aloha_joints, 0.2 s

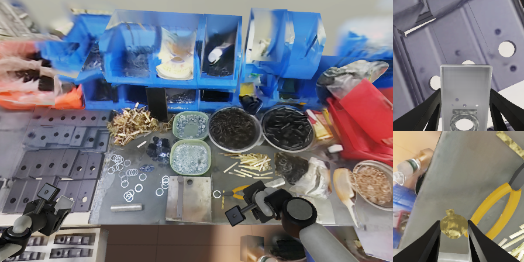R joints -45 50 -59 -83 -27 -4 -64, 466 -258 46, 0 0 -100, 88 48 0, 29. L joints -25 67 -45 -92 51 27 -5, 447 381 17, 48 -8 -87, -37 -92 -12, 51. Camera 345 -90 757, 48 3 -88, 3 -100 -2
[-0.428, 1.172, -0.791, -1.601, 0.885, 0.475, -0.094, 0.57, -0.784, 0.871, -1.035, -1.447, -0.466, -0.073, -1.113, 0.32]

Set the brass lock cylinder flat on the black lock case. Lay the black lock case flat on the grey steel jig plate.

[-0.467, 1.225, -0.809, -1.673, 0.936, 0.508, -0.077, 0.42, -0.787, 0.877, -1.031, -1.448, -0.460, -0.085, -1.114, 0.12]
